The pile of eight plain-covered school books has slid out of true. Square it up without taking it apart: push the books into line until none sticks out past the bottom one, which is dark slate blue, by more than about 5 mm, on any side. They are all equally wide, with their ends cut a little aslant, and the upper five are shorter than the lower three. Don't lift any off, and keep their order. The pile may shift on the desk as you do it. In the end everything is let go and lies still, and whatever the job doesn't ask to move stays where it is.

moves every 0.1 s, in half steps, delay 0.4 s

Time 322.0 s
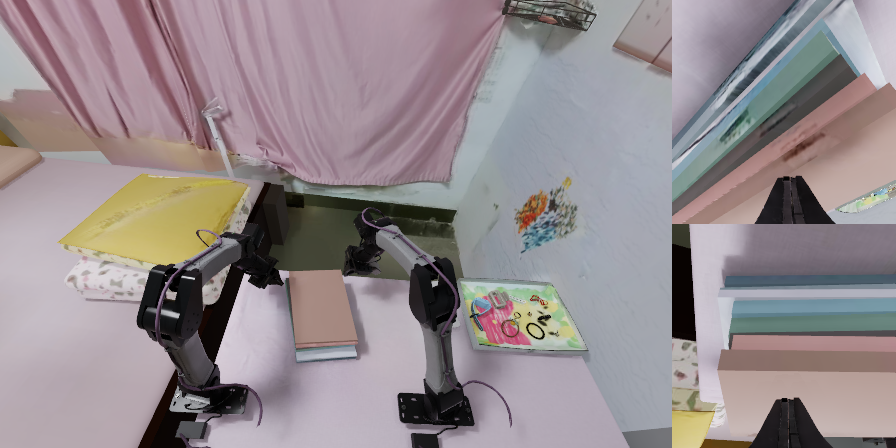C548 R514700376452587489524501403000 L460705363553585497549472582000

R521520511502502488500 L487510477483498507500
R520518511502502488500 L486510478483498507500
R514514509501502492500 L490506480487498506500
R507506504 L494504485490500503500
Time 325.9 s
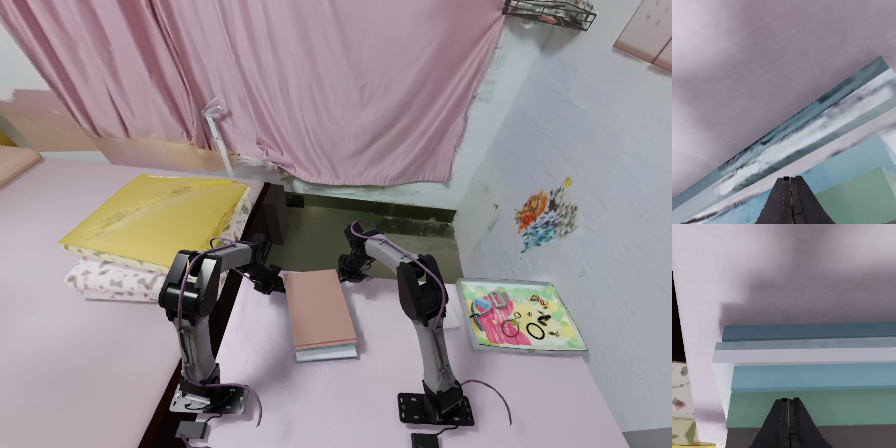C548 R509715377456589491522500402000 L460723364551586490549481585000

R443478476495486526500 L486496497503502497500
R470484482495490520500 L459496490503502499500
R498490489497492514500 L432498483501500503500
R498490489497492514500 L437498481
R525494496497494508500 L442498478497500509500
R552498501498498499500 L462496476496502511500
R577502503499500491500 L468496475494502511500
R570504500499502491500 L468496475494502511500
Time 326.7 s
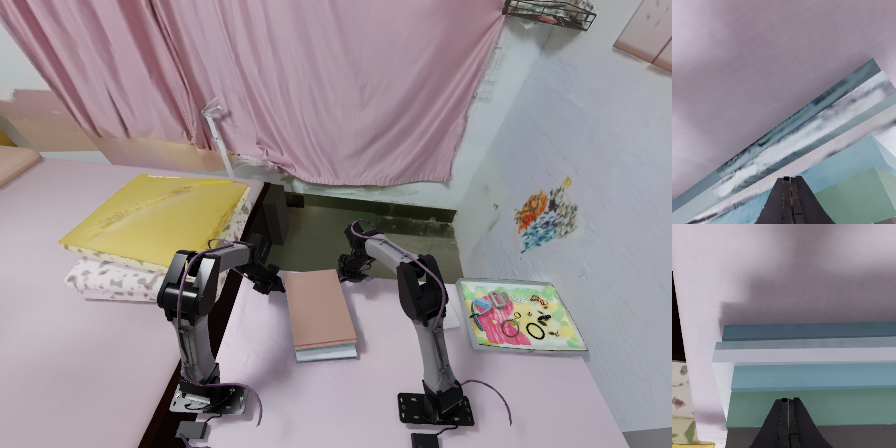C548 R509715377455589490522501403000 L457723365554584492548477585000

R547498493501498492500 L468496475494502511500
R521492488501496496500 L472498476494502511500
R509488486501494498500 L477516480494500511500
R506486487 L484534486493498508500
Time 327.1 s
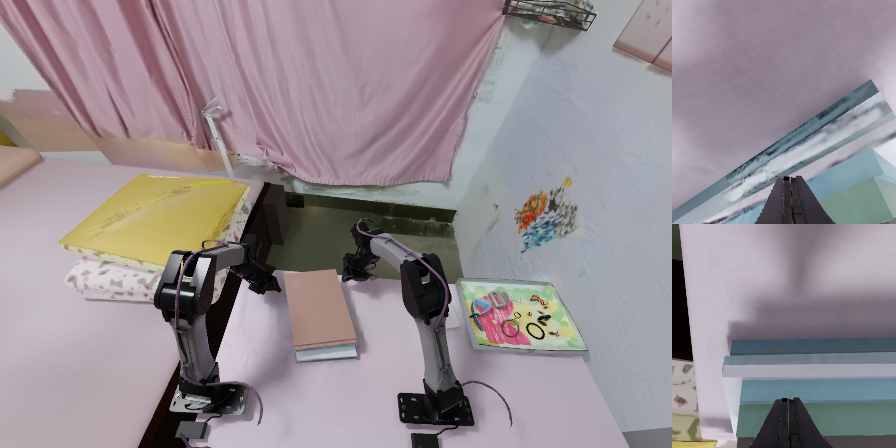C548 R517716380455589491521500402000 L456723365554584493548476584000

R506508487 L504532495496498505500
R504530489 L521520507
R500548494 L530514512
R496556505 L536512512
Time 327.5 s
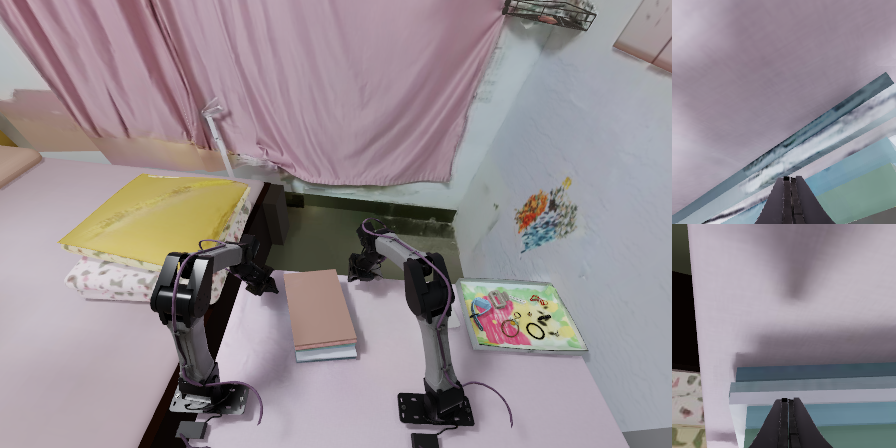C548 R519717380456589490521500402000 L453723362552585491550479584000

R483544507506500500500 L535510516
R473534504 L533508520
R463524498 L532504525501496498500
R460518495 L530504525502496494500
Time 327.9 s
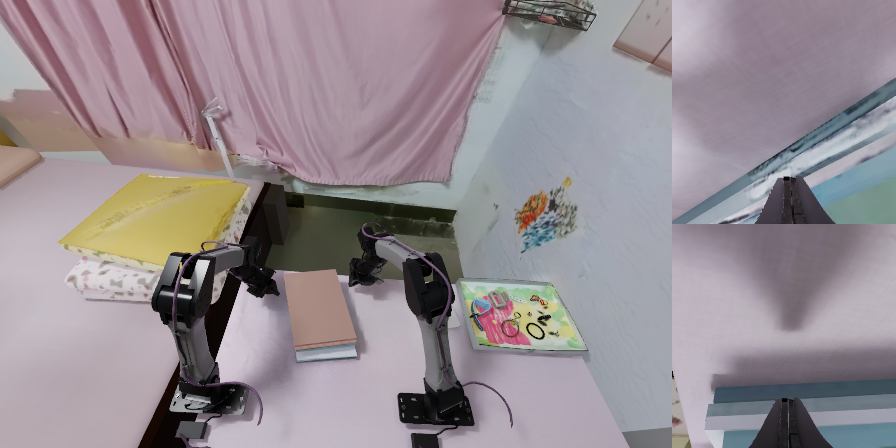C548 R520722377457590489522498402000 L456724362551586491551479584000

R470518496 L524508523500498494500
R477514501 L517510518499496496500
R480512502 L516510516
R482508504 L516512516
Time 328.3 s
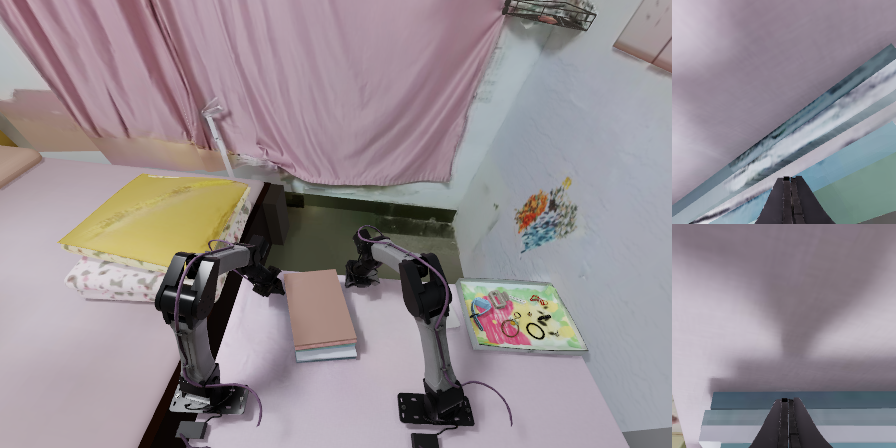C548 R515723376457590490524501403000 L460722363551586492551478583000

R481506506 L516512514
R479506506499502502500 L516510514
R477504505498500506500 L514508513
R472504503499500508500 L514502513502500494500
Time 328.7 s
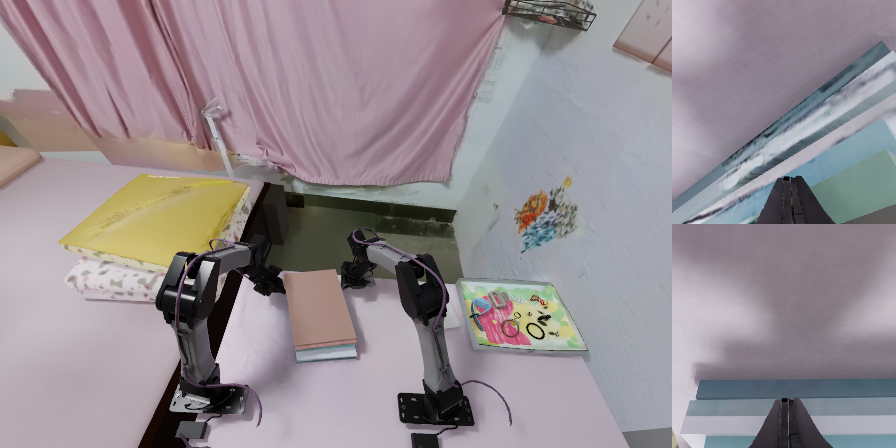C548 R512723375457590490524500403000 L460722363551585491550478584000

R470504502499500510500 L513498511504502493500
R472504503499500508500 L513494511504502493500
R472504503499498508500 L512494508504502493500
R472504503499498508500 L512492508504502493500
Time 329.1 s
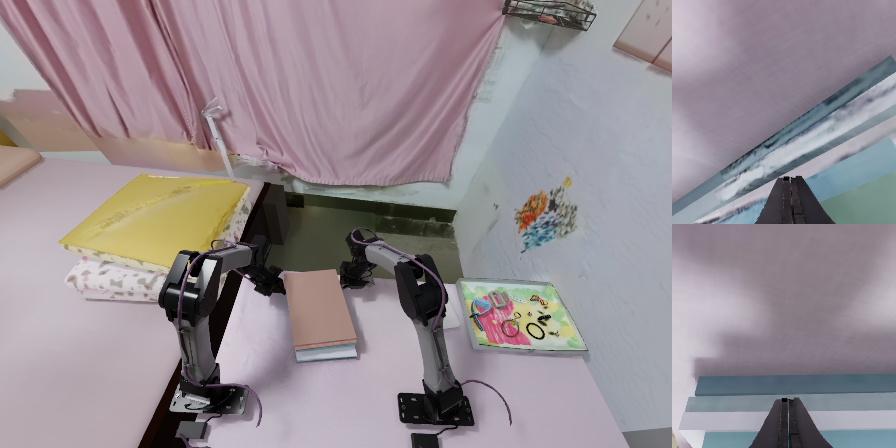C548 R512723375458590490523500403000 L461724363551586490549481585000

R472504503499498508500 L512494508504502493500
R472504503499498508500 L512494508504502495500
R472504501499498508500 L510494508504502495500
R475504500499498508500 L508492507504502495500
R475502500501498509500 L507494504
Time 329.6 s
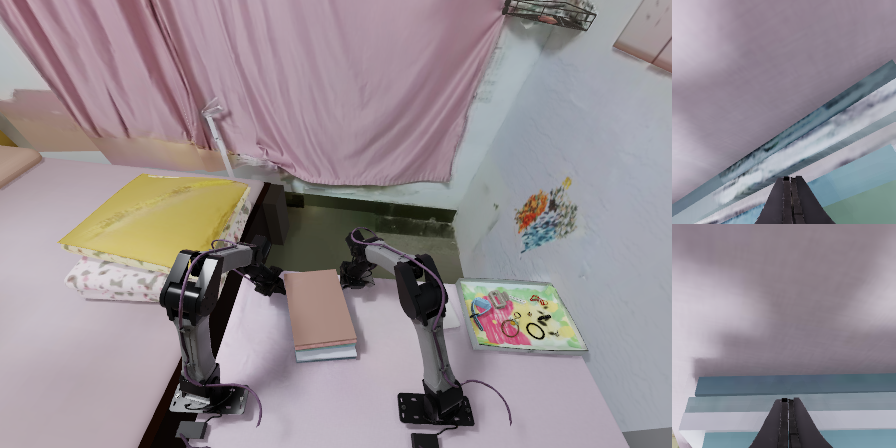C548 R512723375458590490523500403000 L461725364551585490549481585000

R475502500501498509500 L505494504
R475502500501498509500 L505494504
R475502500501498509500 L506494502
R475502500501496509500 L505494504
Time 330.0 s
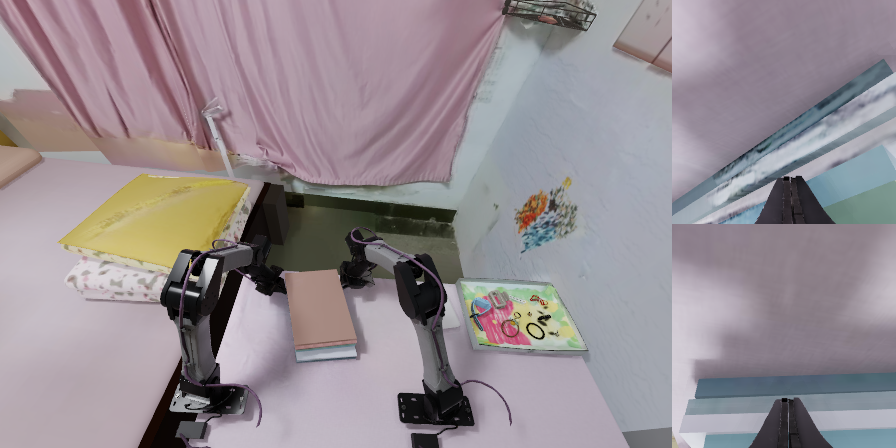C548 R512723375459590489522498403000 L461725364552585491549480585000

R475502500501496509500 L505494504
R475502500501496509500 L505494504
R475502500501496509500 L505494504
R475502500503496510500 L504494501
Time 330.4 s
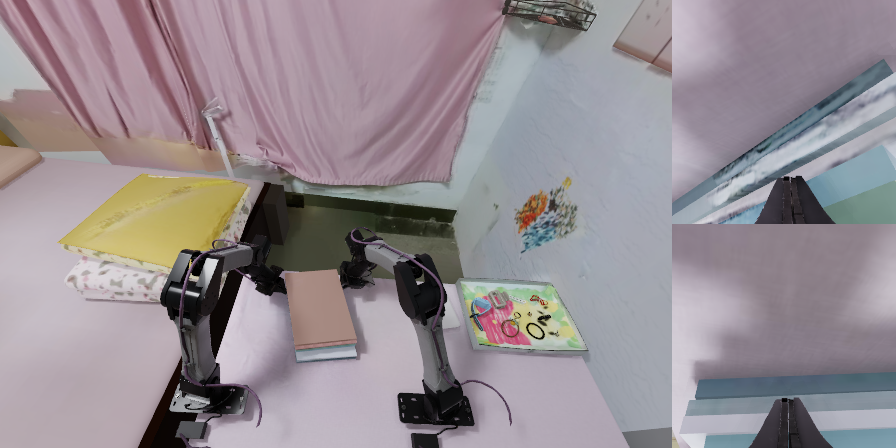C548 R512723375459590489522498402000 L461725364552585491549480585000

R475502500503496510500 L504496501
R475502500503496510500 L502496501
R475502500503496510500 L502496501
R475502500503496510500
R475502500503496510500
R475502500503496510500
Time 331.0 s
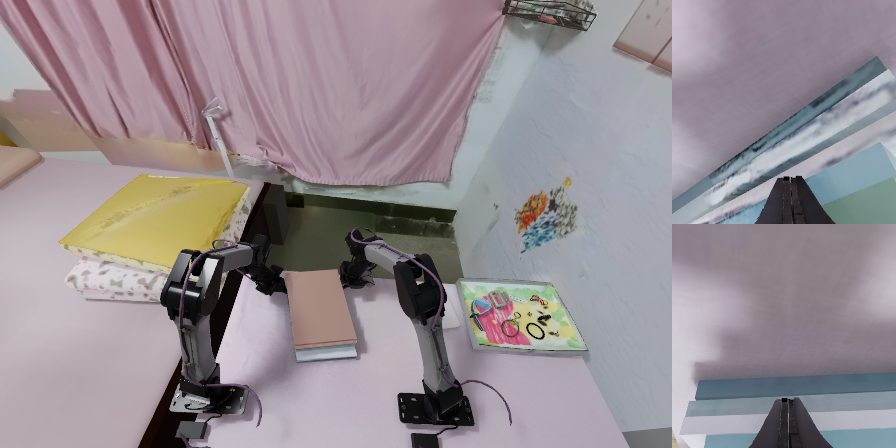C548 R512723375459590489522498402000 L462724365553585491549478584000

R477502501503496510500
R500502506501496511500 L476498502
R524502510501498511500 L454500505498498499500
R545504515501498511500 L432502507
R567504521501500509500 L415510503494496504500
R563504515 L420524488489496513500
R558508505 L429540466482496521500
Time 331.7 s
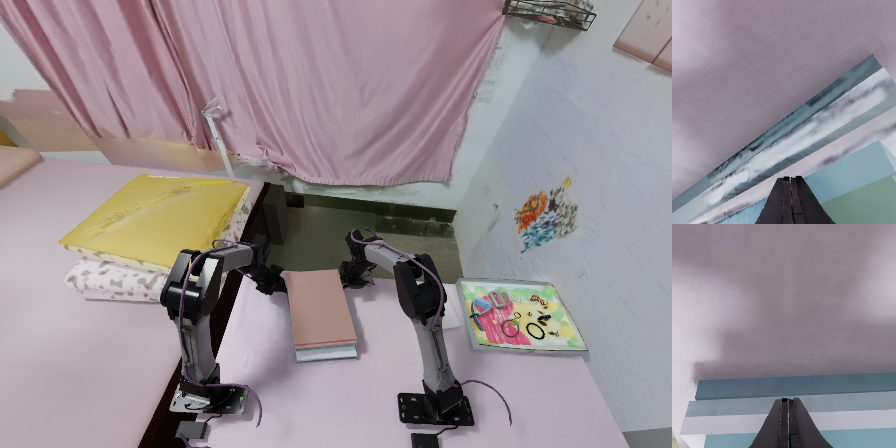C548 R512723375457590489522498402000 L462723366555583492549476583000

R544510496498500493500 L445546452476498526500
R537510491496500492500 L450548449475498525500
R533538490496500492500 L450566449474496527500
R531570489496502492500 L452584450472496526500
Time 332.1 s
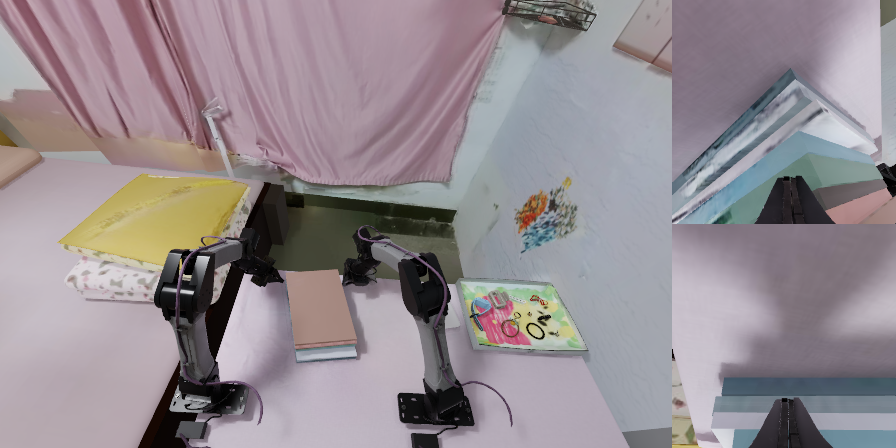C548 R515723379451586491522502402000 L457719373563578501545463581000

R527564490496502492500 L454580449474496527500
R515544494496502492500 L457584454478496526500
R500500500500500500500 L500500500500500500500
R500500500 L500500500
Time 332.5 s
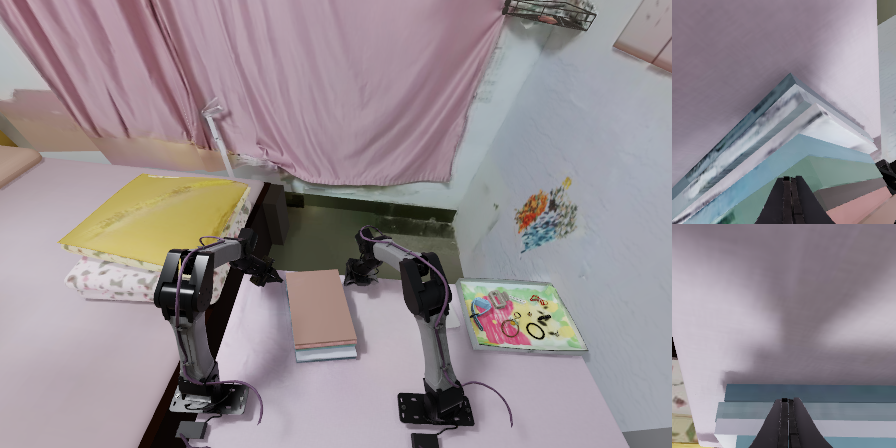C548 R516726378450586490523502403000 L457721372563578499546464581000

L493500496
R509502499 L480516485492498512500
R514502503 L472524478488496517500
R518502504 L470524475488496517500
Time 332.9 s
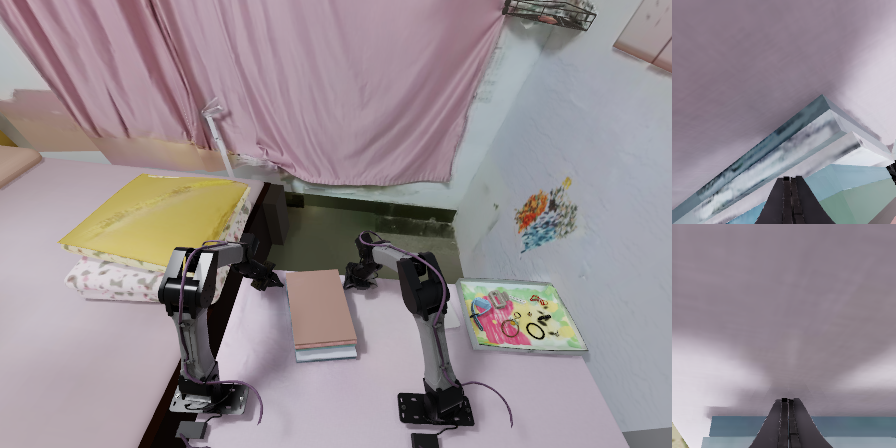C548 R515728378449585489524502403000 L459722373567574498545461581000

R518502502 L470524477488496517500
R515504499498504493500 L458524467480494529500
R512504496498506489500 L446522459474492540500
R509506492496506486500 L439520454471492549500
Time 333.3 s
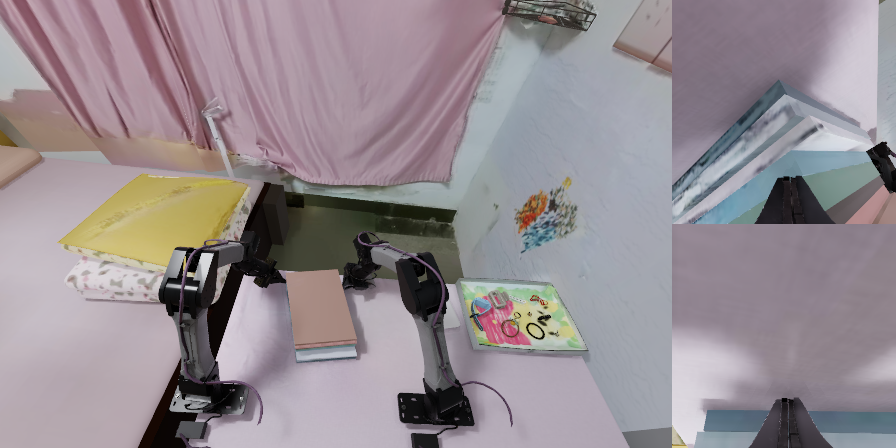C548 R514728377448585489525502403000 L461722374569573500544459580000

R508506490498508482500 L433514454469490553500
R501504490497506484500 L431516455476492545500
R498506489498504487500 L428522450484494535500
R498506489498502489500 L438532458489494526500
R499506491499502491500 L449544464490496522500
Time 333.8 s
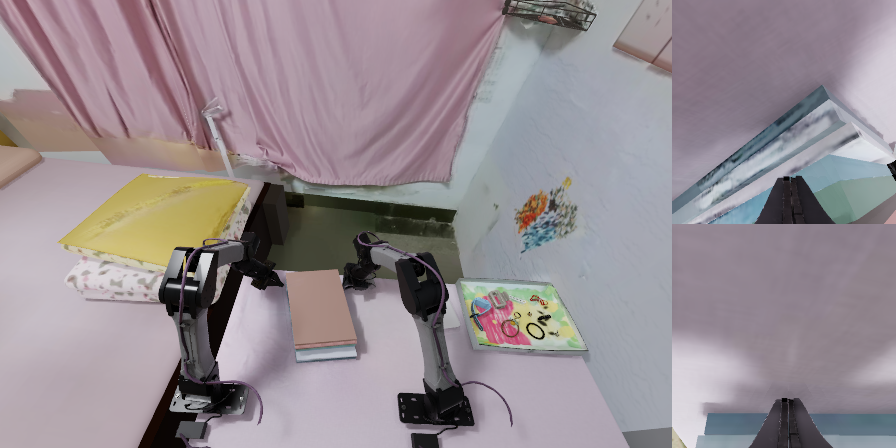C548 R513728377450586489523501403000 L456723370560580493547472584000

R498508489498502493500 L461546478493498521500
R494508487497500497500 L469548485495500520500
R496508488 L475550485495500520500
R496508488 L479552480492498518500
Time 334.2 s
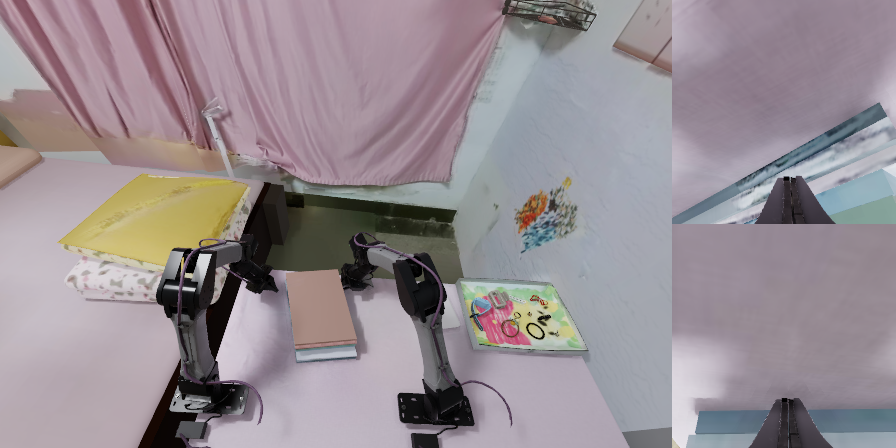C548 R511728376451587489523500403000 L452726365554583490547480586000

R498508489 L483546482492498518500
R498508489 L488540485492498518500
R498508489 L492534485490498518500
R498508489 L495532484490496518500
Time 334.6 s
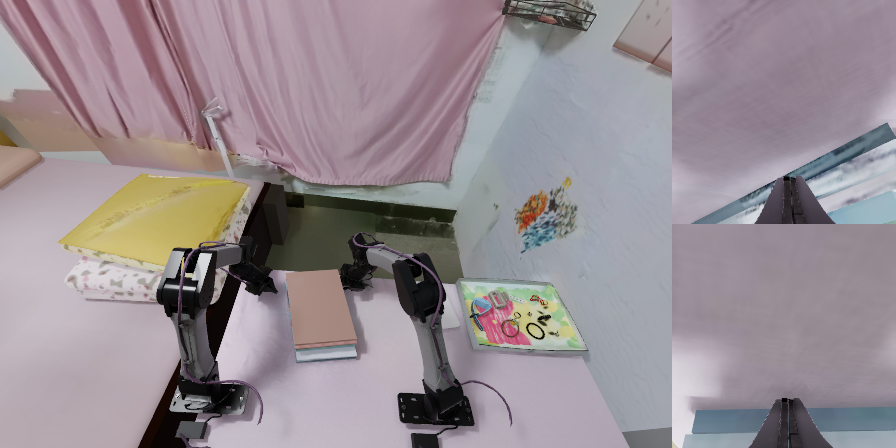C548 R511728376451587489522500402000 L452729366554584492547478585000

R498508489 L492528487490496518500
R498508489 L493526489490494518500
R498508489 L492526491490494518500
R498508489 L492526493490494518500
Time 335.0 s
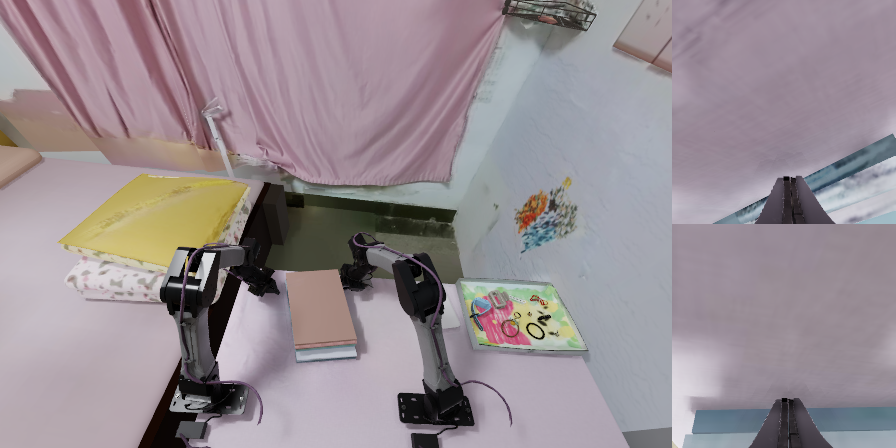C548 R511728376451587489522500402000 L454730366554584491549478584000

R498508489 L494520498494496513500
R498508489 L497516501497496509500
R498508489 L494516500497496509500
R498508489 L489516496494496511500
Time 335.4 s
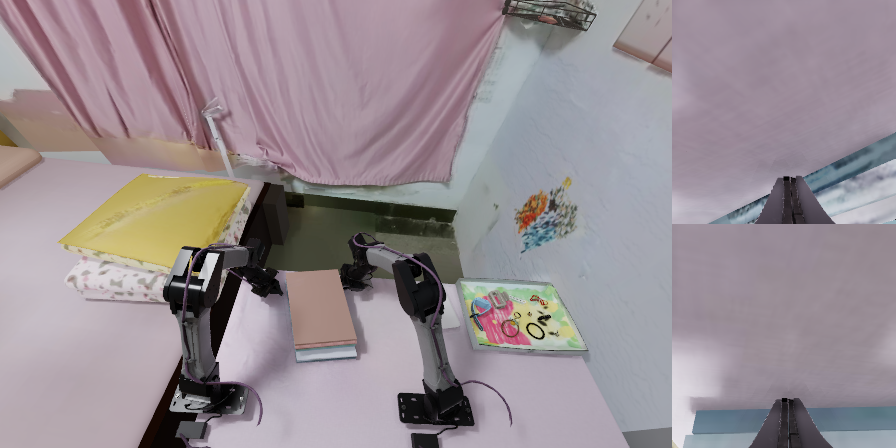C548 R511728376451587489522500402000 L457731366554584490549479585000

R482502485497496503500 L483518494494496513500
R465496480496492511500 L481518494494496513500
R448488474496490518500 L482520492494496513500
R432482469495486526500 L480520491494496513500
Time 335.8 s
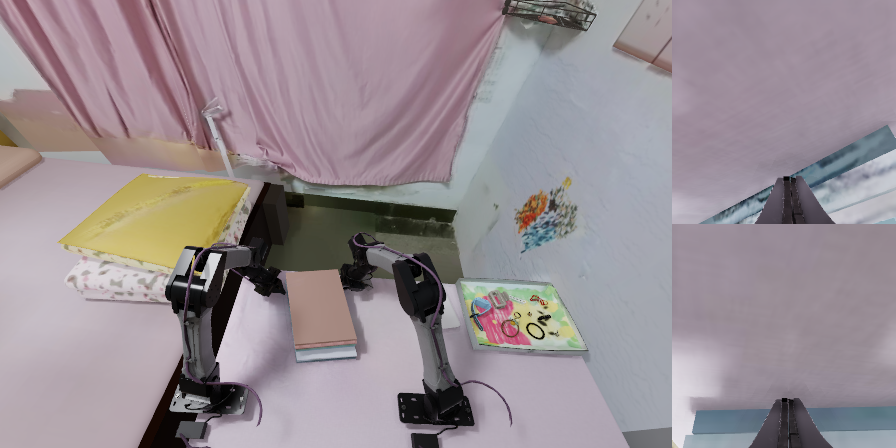C548 R511728376451587489522500402000 L459731367555583491549477584000

R429482467495486526500 L480520491494496513500
R425482466494486525500 L484516492494496513500
R421480465495486528500 L487512494495498509500
R417478464494486530500 L490506492496498505500
R414476462494484532500 L503502497500500500500
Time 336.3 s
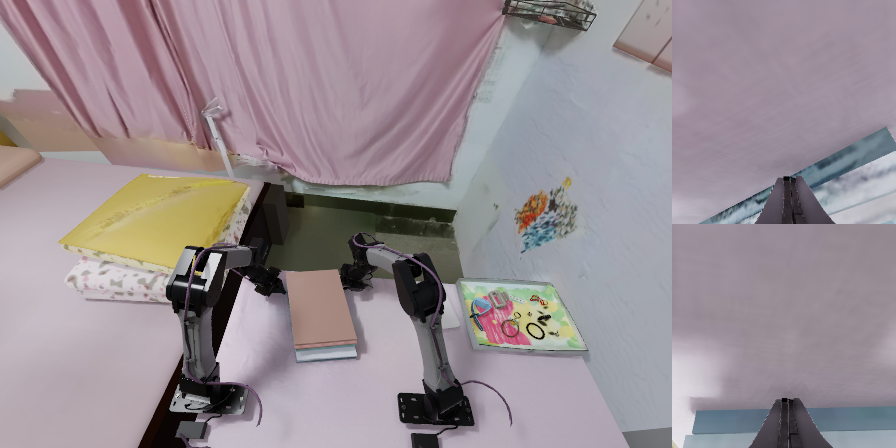C548 R511728376451587489522500402000 L459731367554584491548478585000

R408474460495482534500 L515496501502502494500
R412474462494482532500 L515496501502502494500
R414474460494482532500 L512498502
R412474460493482533500 L510498501
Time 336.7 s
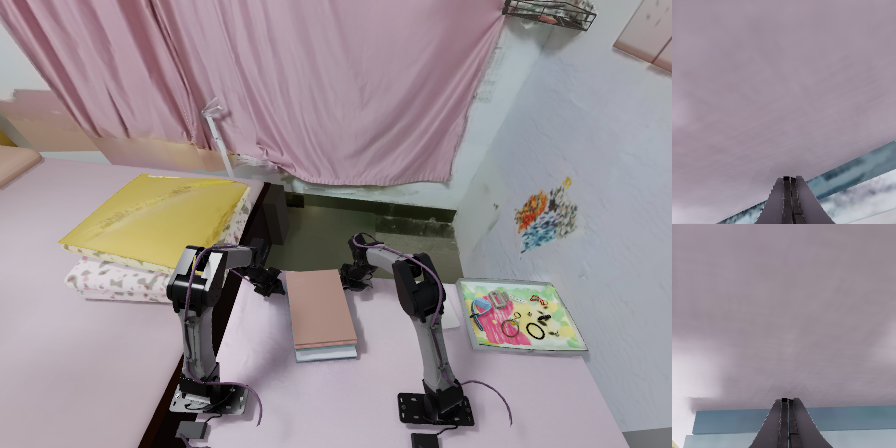C548 R510728376451587489521500402000 L458732367553584491548479585000

R414474460494482532500 L510498501
R414474460494482532500 L510498501
R412474460493482533500 L510498501
R441480469494486525500 L491500495501502498500
R469486479496490518500 L472502490499500504500
R494492487496492511500 L455504485496498505500
R521498494497494503500 L442504478495498509500
R546502503499498496500 L429506472494498513500
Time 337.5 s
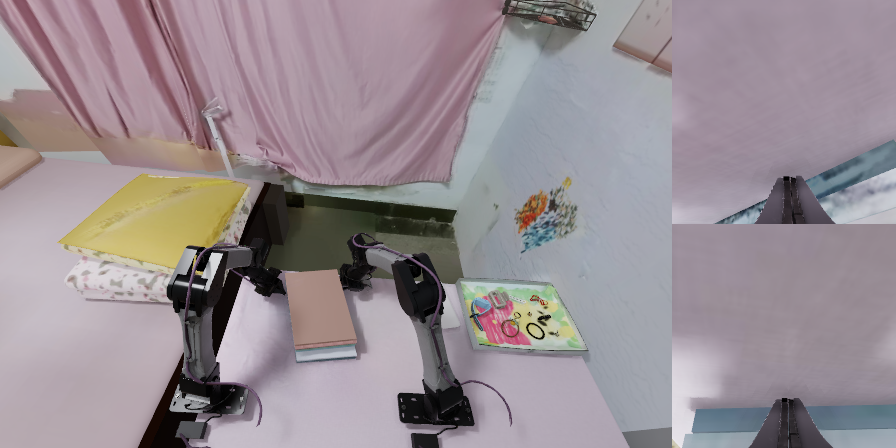C548 R510728376451587489521500402000 L459732367553584491548479585000

R570506511499502489500 L424506470492500516500
R563506507497502490500 L440506471494502517500
R558504505497504490500 L456506475494504517500
R546504503499502489500 L467506478497504516500
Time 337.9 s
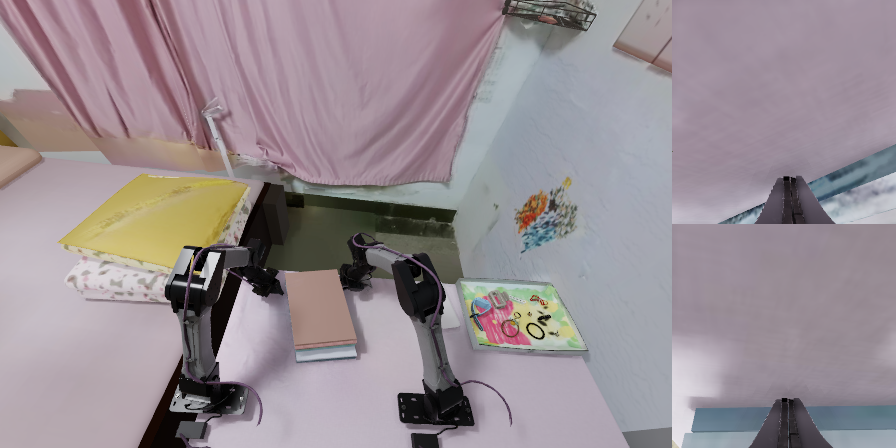C548 R510728376451587489523501403000 L455732367555583491546479586000

R536504500499500489500 L471506480496504513500
R544504500499502489500 L463506477495502515500
R552504503499502489500 L456504475495502515500
R540470505498502489500 L475470475495502515500
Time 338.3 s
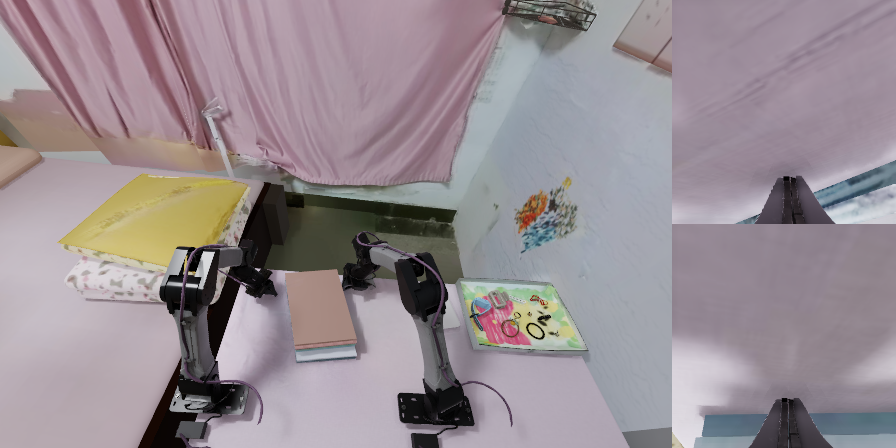C548 R514728377450586489522500403000 L451732366554584491546480586000

R527434507498502487500 L498436476496502513500
R512398508501502485500 L521404475496502511500
R494370511505502491500 L538378481500500506500
R489354501504502493500 L544368481
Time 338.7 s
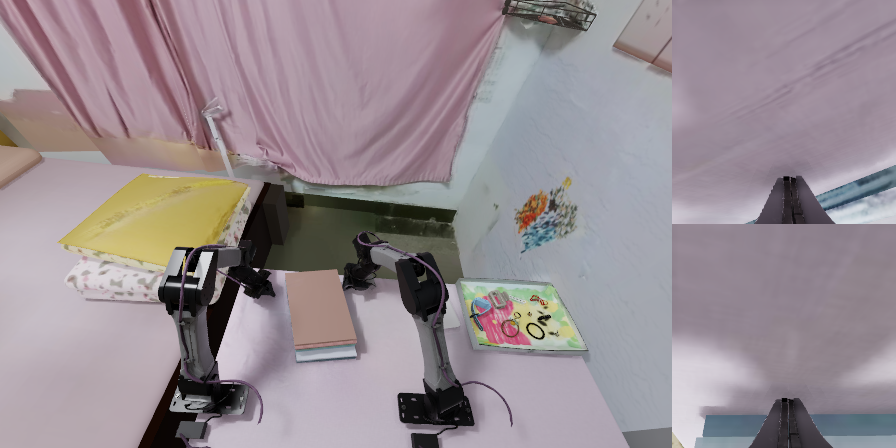C548 R515728377451586488523500403000 L448732364550586489547483586000

R487346487504502493500 L540370476501496503500
R496382486502504494500 L525408477497494501500
R506422487 L512444483496494501500
R514456490 L503470492496494499500
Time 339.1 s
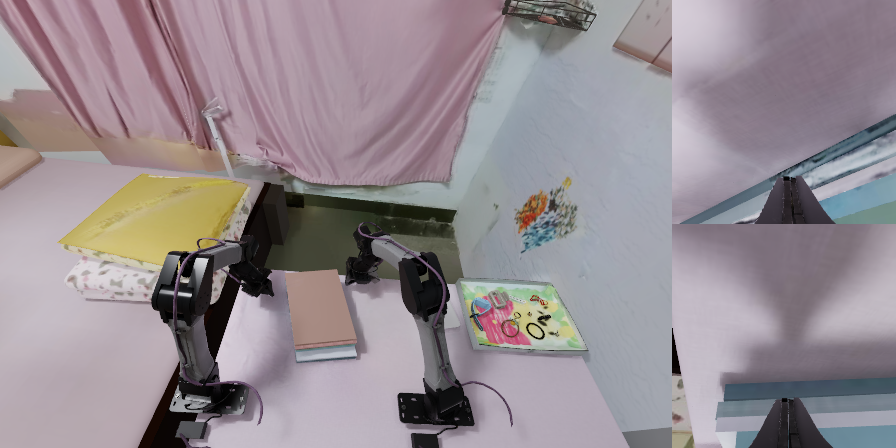C548 R516717379457589488523498403000 L451719361544589488551486585000

R512470496 L503480499
R509468503 L503478503
R507468504 L504478506
R506468506506502502500 L506480506
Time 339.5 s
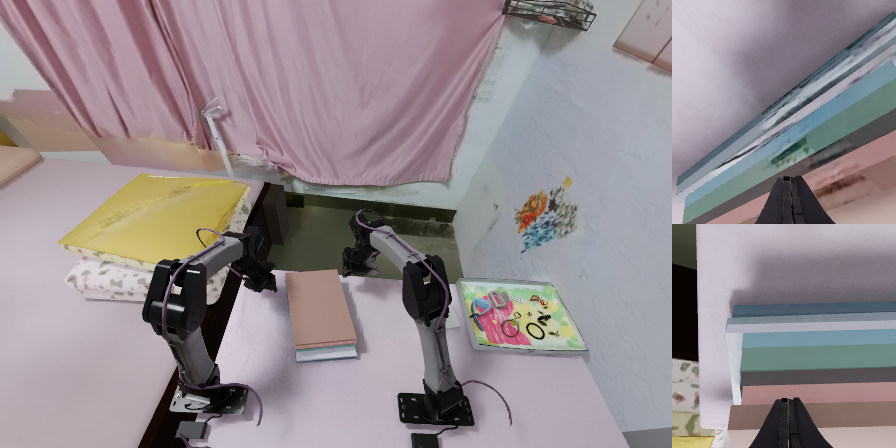C548 R514706377459590488523497403000 L454710357542590486551489585000

R502470507507502504500 L506482508
R500478506505500504500 L504486506
R501490504 L503490503
L504496499
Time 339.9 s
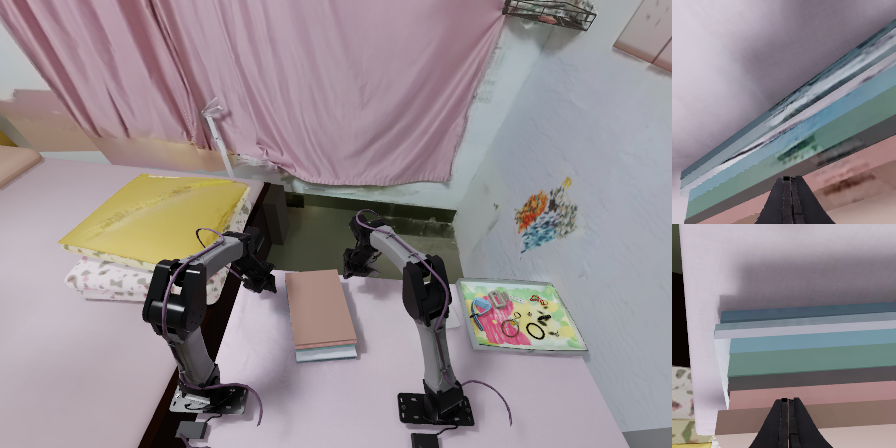C548 R514705376460591487522496403000 L454709357542590486550490586000

R502506501
R502508501
R500506500
R498508499
